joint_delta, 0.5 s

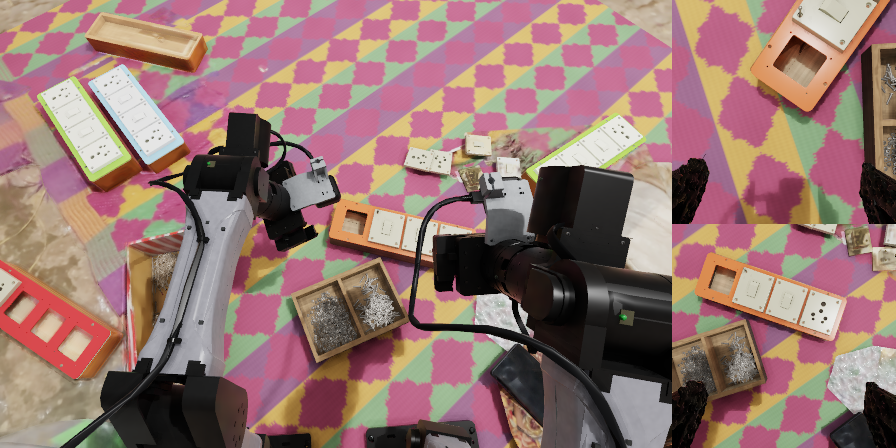R joints -14 78 98 -85 -6 -12, 275 -194 296, 44 1 -90, 0 -100 -1, 94. L joints -7 109 100 -66 22 65, 405 39 164, 19 -41 -89, -96 -27 -8, 91. Camera 145 -1 764, 36 -3 -93, -7 -100 0

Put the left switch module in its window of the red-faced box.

L338776833327533656501
